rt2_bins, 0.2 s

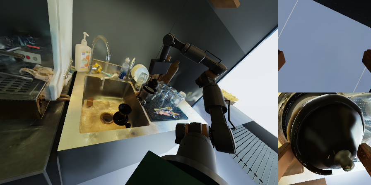R 468 -674 219, -11 -20 -97, -47 -85 23, 58. L 394 423 -442, 44 1 -90, -3 -100 -3, 72. Base. Head -55 45. Camera 252 -35 457, 34 -78 -52, -71 -58 41

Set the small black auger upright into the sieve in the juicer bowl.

0 128 129 128 129 128 128 195 128 128 128 128 128 128 0 128 128 128 128 128
